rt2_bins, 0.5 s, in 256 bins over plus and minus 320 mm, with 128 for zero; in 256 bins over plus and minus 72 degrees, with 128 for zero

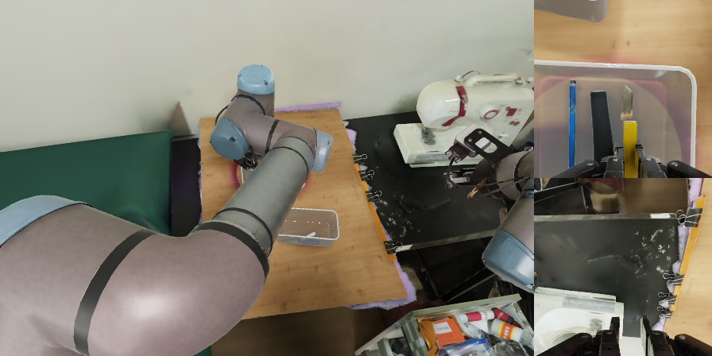R 516 -453 227, 57 -11 -81, 5 99 -10, 25. L 727 -69 49, 0 0 -100, 4 100 0, 13. Camera 189 5 785, 57 -10 -82, -17 -99 1

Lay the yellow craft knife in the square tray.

0 128 128 128 128 128 128 183 128 128 128 128 128 128 255
